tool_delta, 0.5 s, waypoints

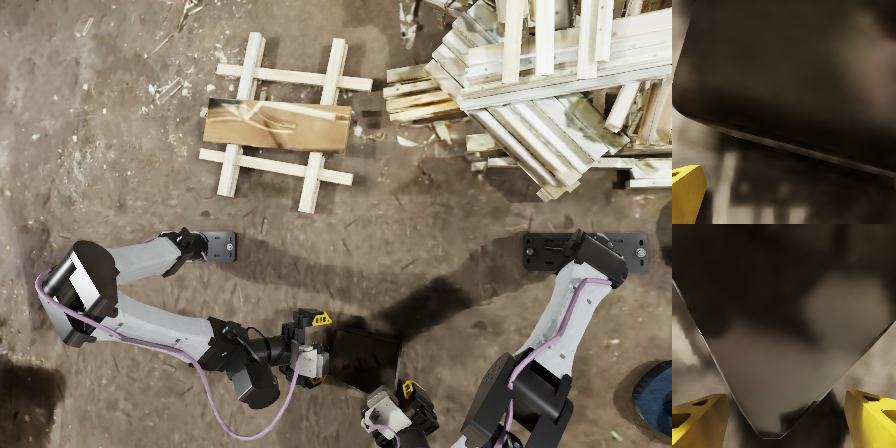R -139 858 -288, -41 77 49, 77 0 63, 59. L -285 868 -200, 66 75 -1, -5 3 -100, 93. Camera 883, -29 96 6, 96 29 0

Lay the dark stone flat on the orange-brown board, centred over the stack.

R500499499500500499483 L518505503482503518499
